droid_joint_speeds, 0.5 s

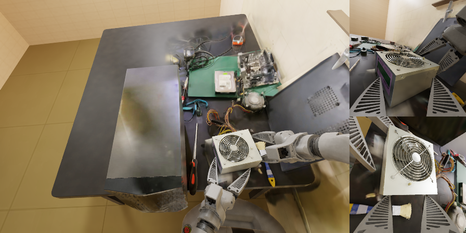R joints 54 20 169 -98 92 37 -3, 587 -40 54, 35 40 -85, 85 25 47, 82. L joints 102 6 7 -120 -10 13 -13, 509 62 40, 89 -40 -22, -35 -91 22, 120. Camera 258 188 768, 54 14 -83, 10 -99 -10

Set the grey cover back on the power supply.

[-0.02, -0.03, 0.02, 0.02, -0.03, -0.03, -0.01, 0.32, -0.01, 0.00, 0.00, 0.03, 0.00, -0.03, 0.00, 0.00]
